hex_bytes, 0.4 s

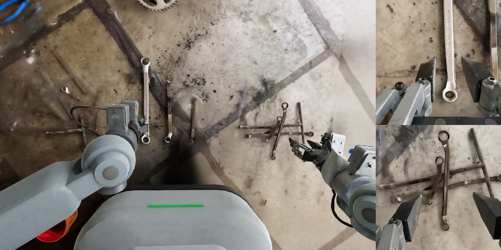R 405 636 -80, 4 94 33, 99 0 -13, 62. L -122 670 -3, 1 96 27, 100 0 -3, 30. Camera 789, 6 100 -4, 100 -6 0

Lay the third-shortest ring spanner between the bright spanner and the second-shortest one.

75D7E38F57DA7DC89B92A8A12CE75E80C7F47EEB3C
